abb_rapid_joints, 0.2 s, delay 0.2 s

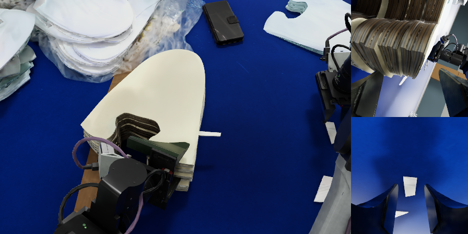R joints -22 138 117 -68 0 -24, 401 -370 27, 2 -1 -100, 3 -100 1, 41. L joints -33 53 12 13 -8 -95, 247 12 102, 80 -37 -48, 44 -19 88, 87. Camera 1 0 711, 50 3 -86, 1 -100 -2
T_ROB_R: MoveAbsJ [-22.1,138.0,117.5,-68.2,0.2,-23.8], vmax, fine, tool0;
T_ROB_R: g_MoveTo 41.2;
T_ROB_L: MoveAbsJ [-33.2,53.4,11.9,12.9,-7.6,-94.9], vmax, fine, tool0;
T_ROB_L: g_MoveTo 86.9;

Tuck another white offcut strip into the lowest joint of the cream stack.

T_ROB_R: MoveAbsJ [-22.2,140.4,116.8,-66.7,0.1,-23.7], vmax, fine, tool0;
T_ROB_R: g_MoveTo 41.3;
T_ROB_L: g_MoveTo 87.0;
